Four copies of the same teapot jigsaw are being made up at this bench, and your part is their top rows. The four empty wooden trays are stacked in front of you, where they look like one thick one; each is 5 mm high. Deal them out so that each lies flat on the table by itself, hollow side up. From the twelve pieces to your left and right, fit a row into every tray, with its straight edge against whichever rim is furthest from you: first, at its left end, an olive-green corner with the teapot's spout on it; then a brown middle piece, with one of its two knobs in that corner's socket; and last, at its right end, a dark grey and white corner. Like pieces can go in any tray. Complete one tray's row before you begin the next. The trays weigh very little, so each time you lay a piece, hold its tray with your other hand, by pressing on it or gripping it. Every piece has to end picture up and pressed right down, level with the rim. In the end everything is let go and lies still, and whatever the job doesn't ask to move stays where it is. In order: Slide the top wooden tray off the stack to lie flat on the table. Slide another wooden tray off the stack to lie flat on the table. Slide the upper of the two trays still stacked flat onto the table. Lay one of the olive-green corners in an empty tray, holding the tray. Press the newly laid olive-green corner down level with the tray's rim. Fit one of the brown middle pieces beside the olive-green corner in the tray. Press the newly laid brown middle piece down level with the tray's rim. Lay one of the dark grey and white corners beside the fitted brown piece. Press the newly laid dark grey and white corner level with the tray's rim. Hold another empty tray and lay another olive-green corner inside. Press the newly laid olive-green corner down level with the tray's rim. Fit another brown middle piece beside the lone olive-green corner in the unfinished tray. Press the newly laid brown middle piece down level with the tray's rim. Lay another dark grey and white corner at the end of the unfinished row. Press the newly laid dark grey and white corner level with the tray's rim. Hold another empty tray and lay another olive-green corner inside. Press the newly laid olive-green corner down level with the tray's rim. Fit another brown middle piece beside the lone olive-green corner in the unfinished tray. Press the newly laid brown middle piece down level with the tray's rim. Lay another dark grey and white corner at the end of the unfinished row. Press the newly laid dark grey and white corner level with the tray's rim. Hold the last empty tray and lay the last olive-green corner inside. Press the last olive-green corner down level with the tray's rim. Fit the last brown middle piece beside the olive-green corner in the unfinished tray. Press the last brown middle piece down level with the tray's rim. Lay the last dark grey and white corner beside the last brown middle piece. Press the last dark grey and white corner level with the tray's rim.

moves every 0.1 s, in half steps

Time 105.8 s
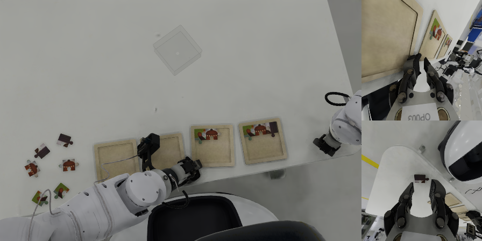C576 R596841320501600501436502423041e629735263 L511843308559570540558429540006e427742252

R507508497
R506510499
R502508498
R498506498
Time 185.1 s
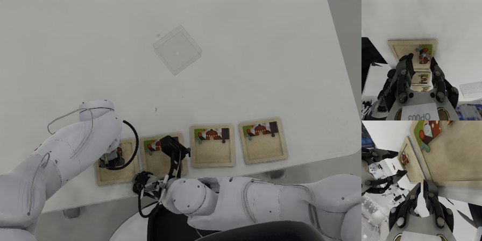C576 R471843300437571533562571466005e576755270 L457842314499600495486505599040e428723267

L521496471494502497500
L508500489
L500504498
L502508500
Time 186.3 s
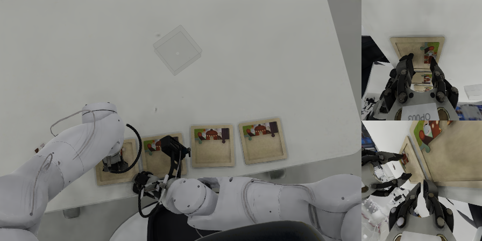C576 R471843301437570533562571466005e576755270 L459843313501600494487507599040e429725267

R502504498 L482504497
R502504498 L479500503
R502504498 L479498507
R502504498 L485496506
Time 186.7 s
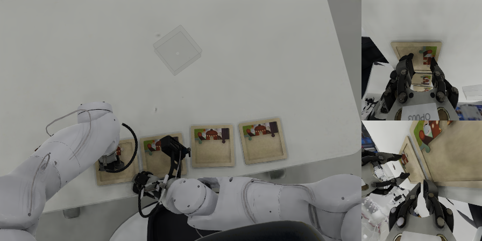C576 R471843301437570533562571466005e576755270 L456843313501600494487506599040e428724267

R502502498 L495492507
L496490510
L498488512
R502500498 L498486512
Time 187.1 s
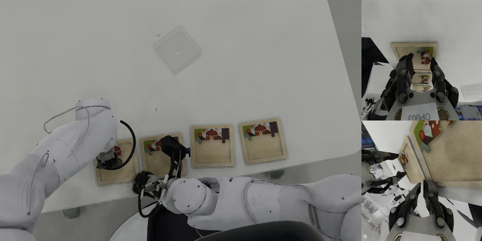C576 R471843301437570533562571466005e576755270 L455842314500600494487506599040e428723267

L503490509
L503496505
hold
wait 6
L486490500500508500500
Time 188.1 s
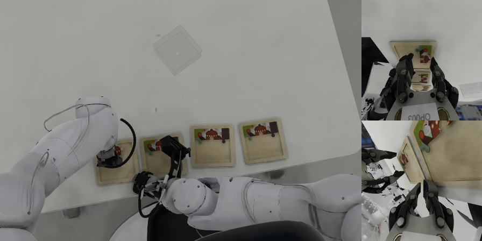C576 R471843301438571533562571466005e576755270 L455841315500600494487506599040e428723268

L473480502500516500500
L449478502502528500500
L437478502502536500500
L427486500500538502500
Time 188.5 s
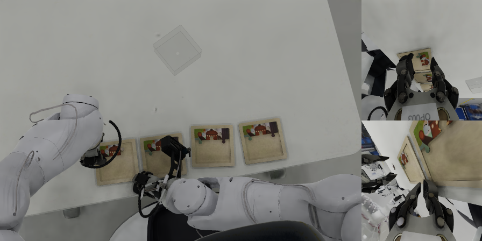C576 R471843301438571533562571466005e576755270 L446836316500600495511505599040e423718267

L429492500502538500500
L427500500502536500500
L425504500502536502500
L427510500502538502500e505486509
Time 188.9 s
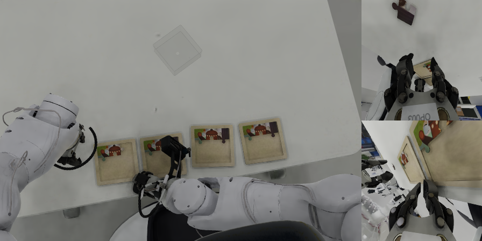C576 R471843301438571533562571466005e576755270 L433836316500600496539503592040e420715267

L427512500500538502500e509492508
L425512502501538504500
L435512501502534502500
L454512494500522502500
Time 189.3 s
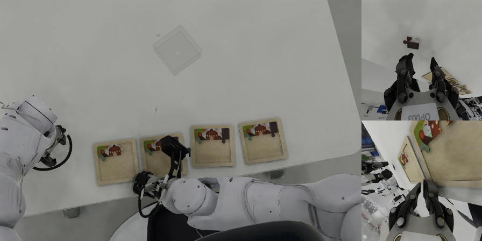C576 R471843301438571533562571466005e576755270 L419838317498600498561503579040e422714267

L466512496500518502500
L470512497500518500500
L468510497500516502500
L474510496500514502500
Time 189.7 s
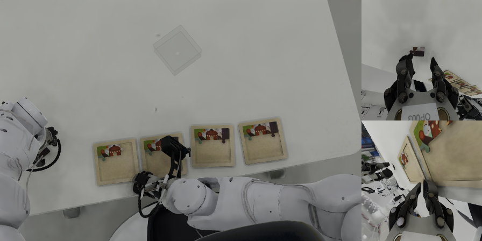C576 R471843301438571533562571466005e576755270 L414840318498600499570502571040e423717267

L483510495500510500500
L483510495498508500500
L483510495498508502500
L484510497500508502500
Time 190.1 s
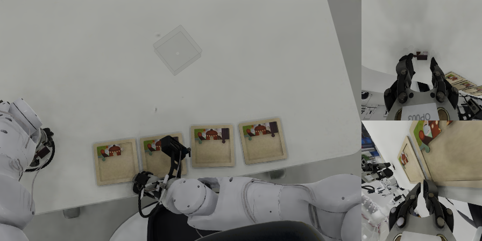C576 R471843301438571533562571466005e576755270 L411841318498600499574502567040e424719267

L493508495
L495508495
L499510496
L499508496
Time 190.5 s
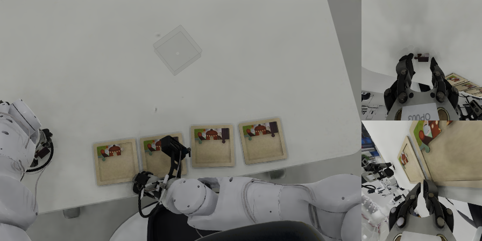C576 R471843301438571533562571466005e576755270 L410843318498600499575503566040e425720267

L501504494
hold
hold
hold
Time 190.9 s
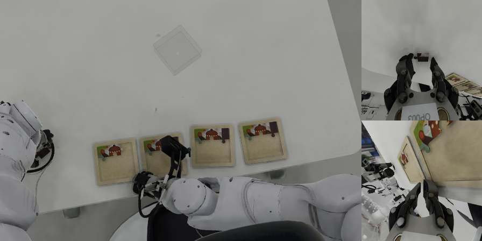C576 R471843301438571533562571466005e576755270 L410843317498600499575503566040e425721267

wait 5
L498502500
L496504499
L496506499
L500508498
L502508498
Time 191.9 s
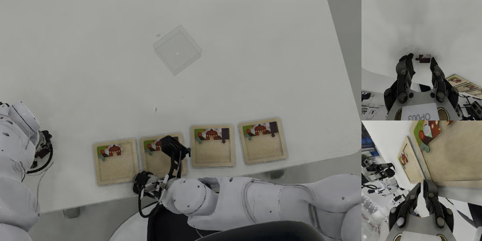C576 R471843301438571533562571466005e576755270 L409844317497600499575503566040e425722266

L502508498
L504506501
L504504501
hold
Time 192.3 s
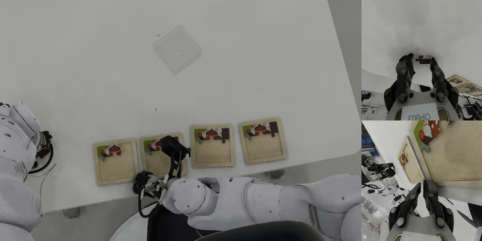C576 R471843301438571533562571466005e576755270 L409845317497600498575503566040e426723266

hold
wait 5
L502500498500500500495
L502500498500500500495
L502500498500500500495
